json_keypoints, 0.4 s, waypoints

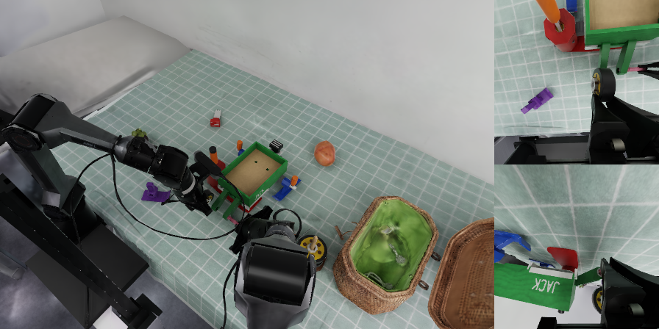R 245 -66 38, 16 61 -77, -98 6 -16, 9. L 206 48 103, 23 7 -97, -14 -99 -10, 18. Camera -67 -331 826, 49 38 -79, 61 -79 -1
{"right": {"points": [225.6, -139.7, 131.2, 259.8, -67.0, 40.8, 230.9, -65.4, 36.0]}, "left": {"points": [178.7, 40.1, 219.1, 203.3, 29.6, 100.6, 208.6, 66.9, 104.4]}}

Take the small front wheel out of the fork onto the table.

{"right": {"points": [225.6, -139.7, 131.2, 255.4, -66.8, 40.1, 235.3, -65.6, 36.7]}, "left": {"points": [175.3, 133.8, 180.1, 223.0, 178.5, 78.7, 230.4, 196.6, 93.1]}}
